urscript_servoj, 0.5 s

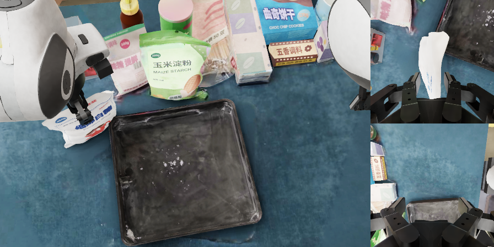R joints 1 -40 0 -154 -1 113 46, 328 -247 314, -1 -1 -100, -100 0 1, 85. L joints 4 -6 -10 -154 -4 148 15, 405 207 138, -1 -2 -100, -89 -45 1, 40. Camera 41 33 859, 40 -4 -92, -9 -100 0
servoj([0.0113, -0.7021, 0.0014, -2.6825, -0.0104, 1.9685, 0.8052]) # right
rq_move(0) # right
servoj([0.0660, -0.1101, -0.1801, -2.6931, -0.0630, 2.5830, 0.2692]) # left
rq_move(135) # left

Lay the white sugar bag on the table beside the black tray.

servoj([0.0697, -0.1203, -0.1837, -2.7112, -0.0405, 2.5950, 0.2616]) # left
